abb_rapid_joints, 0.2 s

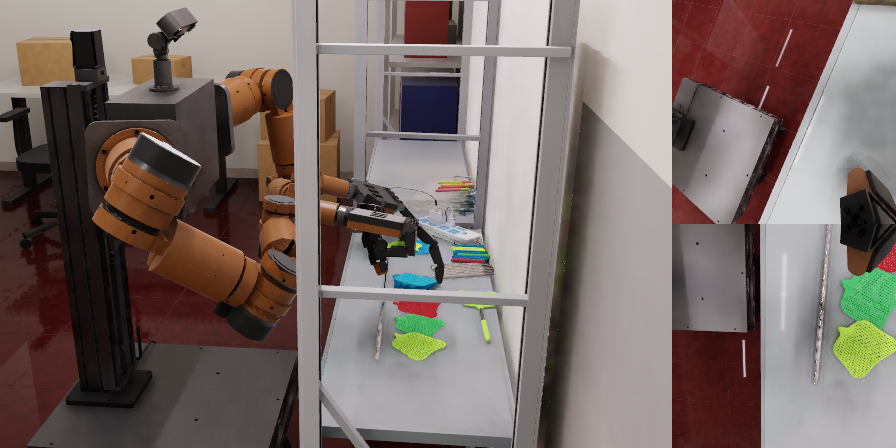R joints 149 -94 10 79 -26 -108 -100, 487 -158 143, 0 0 -100, -76 65 0, 112, tips -94 -59 161, -150 -178 146, -125 -198 142, -37 -90 43, -19 -109 34. L joints -99 -91 -52 101 -117 99 -69, 426 332 27, -17 -16 -97, 38 90 -21, 104, tips -94 60 159, -145 170 138, -120 191 138, -37 90 42, -19 109 34. Camera 508 -1777 851, -9 93 -34, 100 10 0
T_ROB_R: MoveAbsJ [148.9,-93.9,10.2,79.4,-26.1,-107.6,-99.6], vmax, fine, tool0;
T_ROB_R: g_MoveTo 112.2;
T_ROB_R: Set_thumb [-94.3,-58.6,160.5];
T_ROB_R: Set_index [-150.1,-177.8,145.7];
T_ROB_R: Set_middle [-125.4,-198.4,142.1];
T_ROB_R: Set_ring [-36.9,-89.9,42.7];
T_ROB_R: Set_little [-19.2,-109.2,34.2];
T_ROB_L: MoveAbsJ [-98.7,-91.1,-52.3,100.8,-117.3,98.7,-69.2], vmax, fine, tool0;
T_ROB_L: g_MoveTo 103.9;
T_ROB_L: Set_thumb [-93.8,60.4,159.3];
T_ROB_L: Set_index [-145.2,170.4,137.9];
T_ROB_L: Set_middle [-120.0,191.1,137.8];
T_ROB_L: Set_ring [-36.8,90.2,42.4];
T_ROB_L: Set_little [-18.5,109.1,34.1];

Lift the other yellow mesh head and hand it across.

T_ROB_R: g_MoveTo 111.3;
T_ROB_R: Set_thumb [-93.7,-58.6,160.5];
T_ROB_R: Set_index [-150.9,-178.6,145.3];
T_ROB_R: Set_middle [-125.5,-198.5,142.0];
T_ROB_R: Set_ring [-37.1,-90.3,42.8];
T_ROB_R: Set_little [-19.0,-109.3,35.0];
T_ROB_L: MoveAbsJ [-98.2,-91.3,-51.6,100.9,-116.7,99.1,-69.5], vmax, fine, tool0;
T_ROB_L: g_MoveTo 103.1;
T_ROB_L: Set_thumb [-93.8,60.3,159.4];
T_ROB_L: Set_index [-145.1,170.5,138.1];
T_ROB_L: Set_ring [-36.6,90.3,43.1];
T_ROB_L: Set_little [-18.6,109.2,34.0];
